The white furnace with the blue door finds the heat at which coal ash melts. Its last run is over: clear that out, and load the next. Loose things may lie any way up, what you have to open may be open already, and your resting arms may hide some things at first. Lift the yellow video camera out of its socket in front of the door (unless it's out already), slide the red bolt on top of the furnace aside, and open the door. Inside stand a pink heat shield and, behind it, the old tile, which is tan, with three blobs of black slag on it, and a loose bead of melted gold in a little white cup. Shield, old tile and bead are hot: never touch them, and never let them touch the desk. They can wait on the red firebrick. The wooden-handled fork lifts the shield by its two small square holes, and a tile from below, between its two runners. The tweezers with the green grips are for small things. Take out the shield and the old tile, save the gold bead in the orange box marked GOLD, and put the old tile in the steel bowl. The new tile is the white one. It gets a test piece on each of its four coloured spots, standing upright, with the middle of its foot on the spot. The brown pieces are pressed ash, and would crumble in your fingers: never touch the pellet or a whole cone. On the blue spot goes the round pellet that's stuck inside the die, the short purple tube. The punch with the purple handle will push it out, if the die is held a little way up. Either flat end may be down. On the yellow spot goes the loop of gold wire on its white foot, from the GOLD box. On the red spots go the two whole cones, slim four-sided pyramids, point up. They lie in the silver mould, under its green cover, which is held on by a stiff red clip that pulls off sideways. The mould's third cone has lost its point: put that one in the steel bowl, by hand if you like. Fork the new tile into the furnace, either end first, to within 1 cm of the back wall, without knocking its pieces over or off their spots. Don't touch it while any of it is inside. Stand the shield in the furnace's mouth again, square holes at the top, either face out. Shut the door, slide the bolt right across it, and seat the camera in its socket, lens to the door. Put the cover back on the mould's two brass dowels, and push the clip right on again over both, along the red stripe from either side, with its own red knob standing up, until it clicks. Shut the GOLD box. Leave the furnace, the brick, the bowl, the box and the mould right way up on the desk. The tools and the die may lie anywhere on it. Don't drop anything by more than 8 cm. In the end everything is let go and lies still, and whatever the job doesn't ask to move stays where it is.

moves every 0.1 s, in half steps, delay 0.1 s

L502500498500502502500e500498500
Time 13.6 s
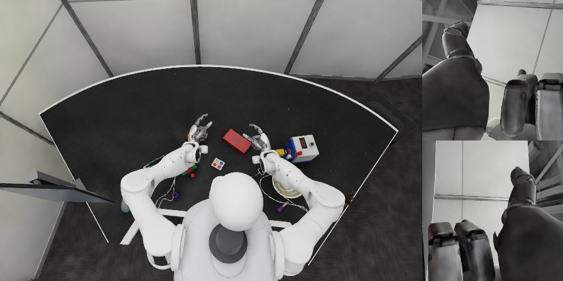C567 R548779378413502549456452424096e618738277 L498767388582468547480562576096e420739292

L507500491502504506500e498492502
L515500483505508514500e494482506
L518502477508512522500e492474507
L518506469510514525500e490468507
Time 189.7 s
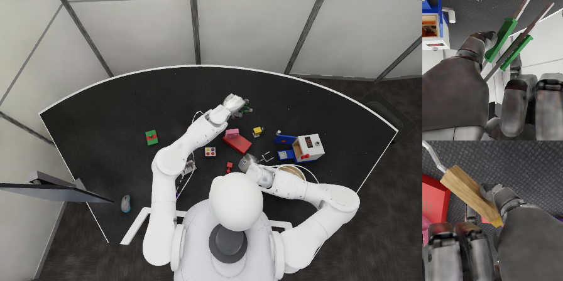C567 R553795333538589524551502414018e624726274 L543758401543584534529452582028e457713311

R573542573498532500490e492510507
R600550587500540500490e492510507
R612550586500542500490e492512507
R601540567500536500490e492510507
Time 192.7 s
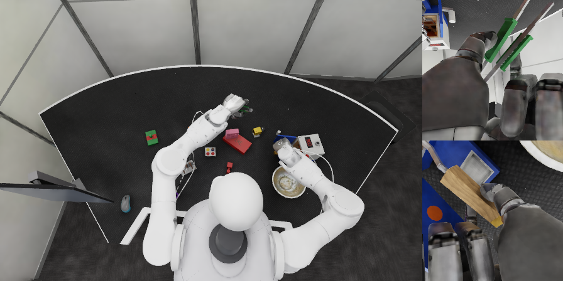C567 R604808359543590507513501401018e627725270 L543758401543584534529452582028e457713311

R528500504
R518500503
R506494502
R500490500
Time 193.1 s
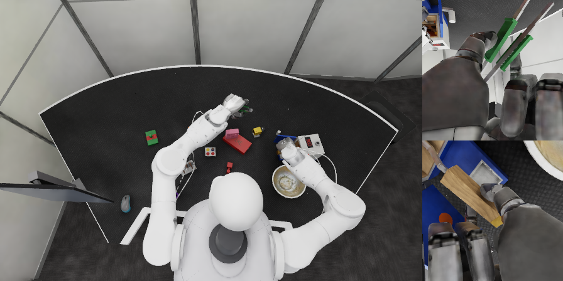C567 R608808360543590507513501401018e628725269 L543758401543584534529452582028e457713311

R500488500
R502488500
R490494499
R476498498
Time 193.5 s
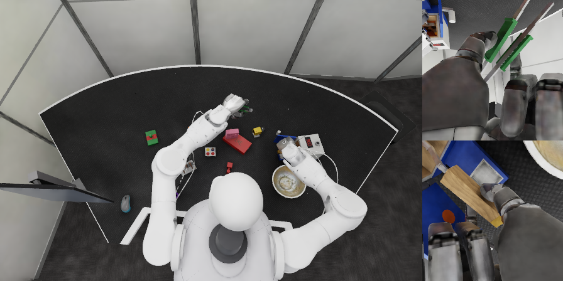C567 R608806359543590507513501401018e628724269 L543758401543584534529452582028e457713311

R472500496
R474500496
R474500496
R472500498
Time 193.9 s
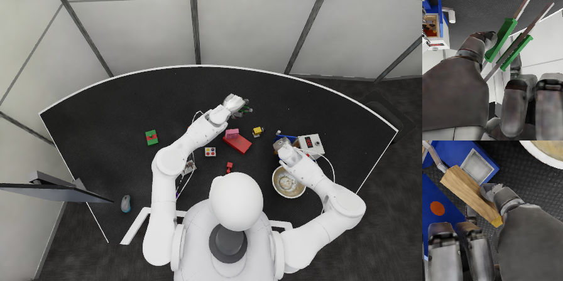C567 R602806359543590507513501401018e628725270 L543758401543584534529452582028e457713311

R472500498
R472500496
R474500496
R476500498
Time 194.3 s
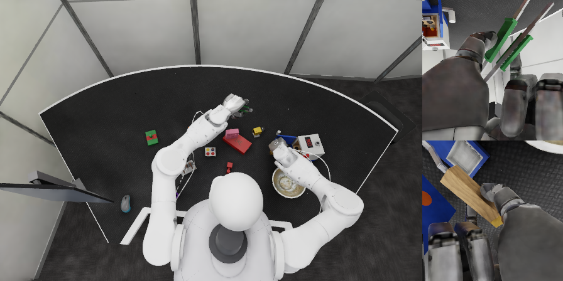C567 R596806358543590507513501401018e627725271 L543758401543584534529452582028e457713311

R476500498
R478500498
R482500497
R484500497
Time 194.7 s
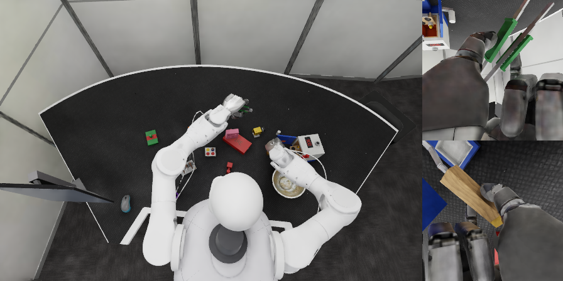C567 R592806358543590507513501401018e625726273 L543758401543584534529452582028e457713311

R484500497
R486500497
R488500499
R488500499
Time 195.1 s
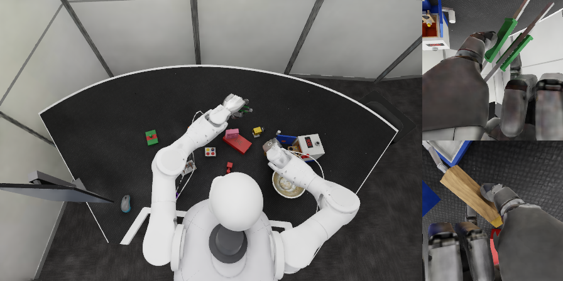C567 R588806357543590507513501401018e625727274 L543758401543584534529452582028e457713311

R488500499e498514498
R492500499e498514496
R494500498
R492500499
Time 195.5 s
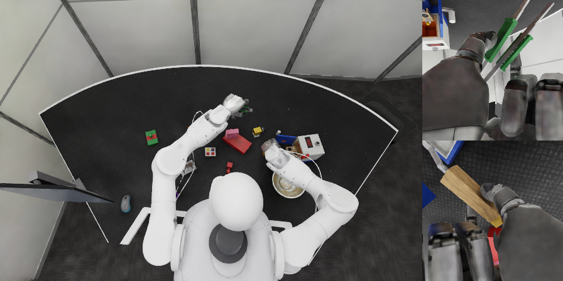C567 R586806357543590507513501401018e624729274 L543758401543584534529452582028e457713311

R492500499
R492500499
R492500501
R492500499
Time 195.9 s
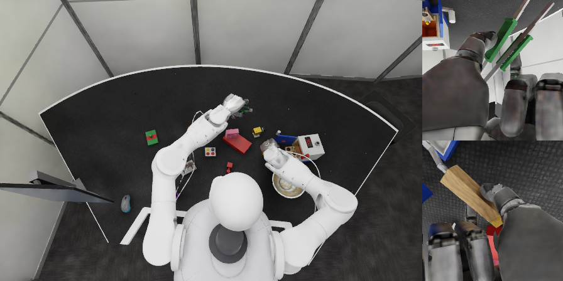C567 R585806357543590507513501401018e624729274 L543758401543584534529452582028e457713311

R494500498
R494500498
R492500499
R492500499
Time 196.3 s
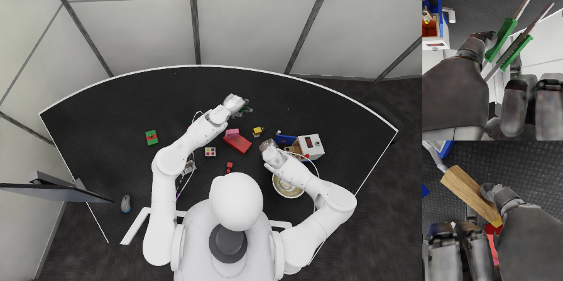C567 R583806356543590507513501401018e623729275 L543758401543584534529452582028e457713311

R492500501e498514498
Re498514496
hold
hold
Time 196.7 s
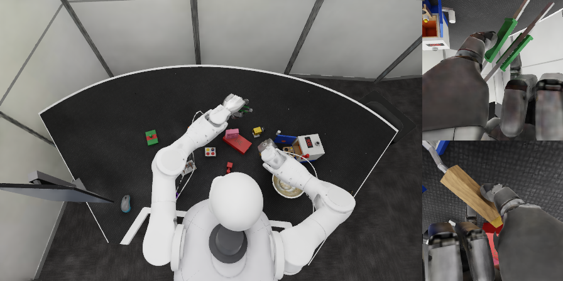C567 R582806356543590507513501401018e622732275 L543758401543584534529452582028e457713311

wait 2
R482494501e494506506
R436482503500498498490e475526520
R392468502e454548531
R375460497e442558532
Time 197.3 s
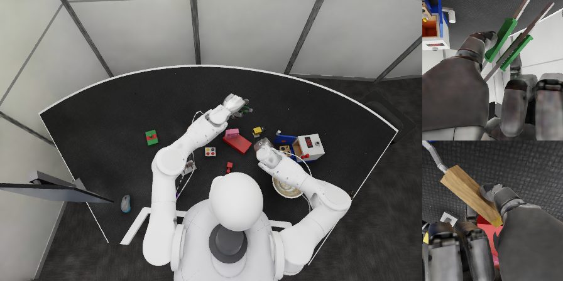C567 R573803357544589507514501401018e619735277 L543758401543584534529452582028e457713311

R393460490500500502490e446556524
R431472489e463538513
R474490496e484514505
R496498500
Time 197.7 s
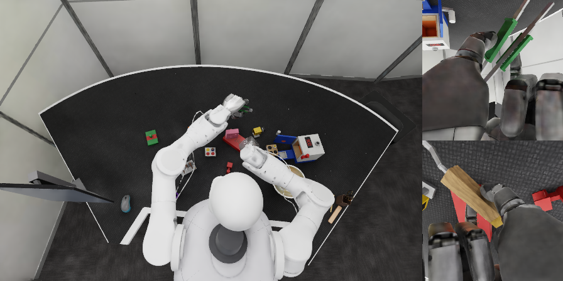C567 R554796355544590507514501401018e610744282 L543758401543584534529452582028e457713311

hold
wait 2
R476506502500494502490e493498509
R420522506500474504490e470492530
R368536503500450502490e447484550
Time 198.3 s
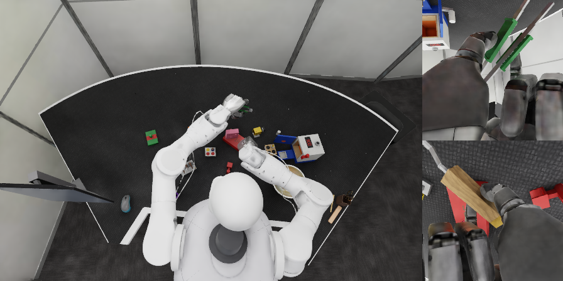C567 R550797356542590509519501402018e607744284 L543758401543584534529452582028e457713311

R353540496502438498490e434474557
R375534493502442494490e437470551
R425520493502462494490e456478531
R472506498502484496490e483490511
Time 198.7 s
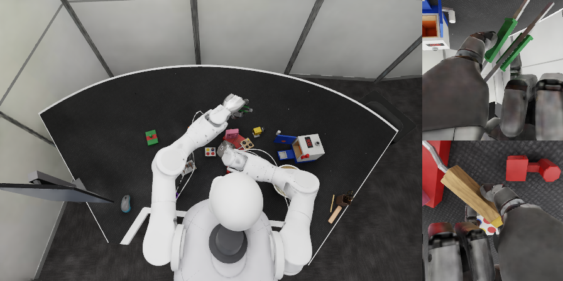C567 R523805355537589525556500417018e596739294 L543758401543584534529452582028e457713311

R496502500
R500500502
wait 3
R500496500
R500494500504500500490
R502508500
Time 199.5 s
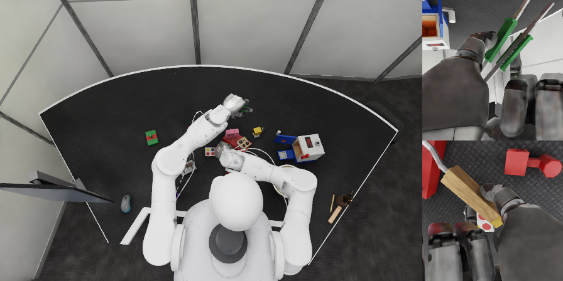C567 R521805355537588528559500419018e594738295 L543758401543584534529452582028e457713311

R502524500e494490506
R500522500e493486509
R498510502
R500508502
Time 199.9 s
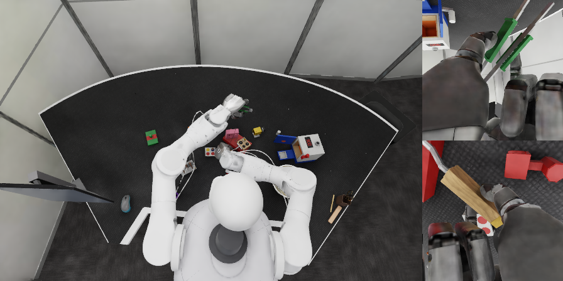C567 R521809355538588529559501419018e594737296 L543758401543584534529452582028e457713311

R500508500
R500508500
R498506500
R498508500
